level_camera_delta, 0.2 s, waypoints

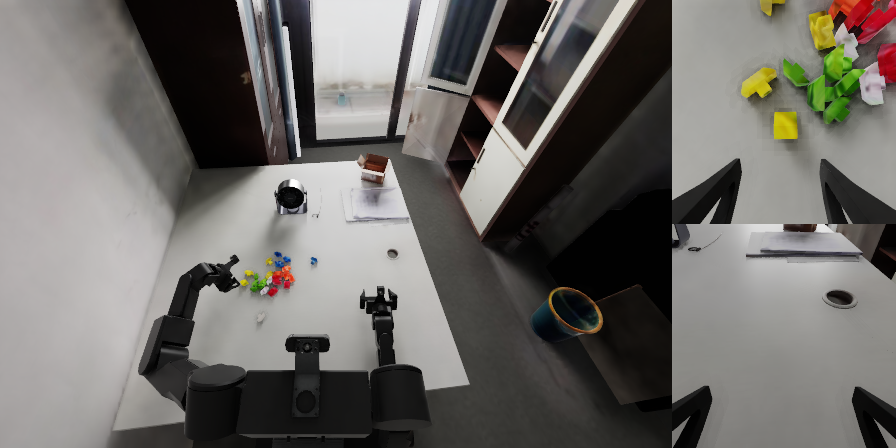R 178 1097 537, -1 36 93, 100 -2 2, 99. L -417 1085 580, 33 89 32, 69 0 -72, 56. Camera 1158, 1 77 63, 100 -1 0

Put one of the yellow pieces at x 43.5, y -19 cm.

L508516506499498501488
